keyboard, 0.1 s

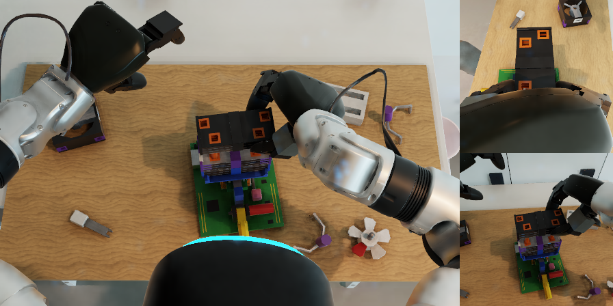R 30 691 320, -66 75 -7, -11 0 99, 43, tips -31 58 136, -32 108 128, -56 40 57. L -94 634 390, 43 82 38, 65 -57 49, 60, tips 8 48 133, 8 118 137, 43 42 57. Camera 859, -1 92 38, 100 1 0

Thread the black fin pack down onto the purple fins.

R> f2 x43 L> z6
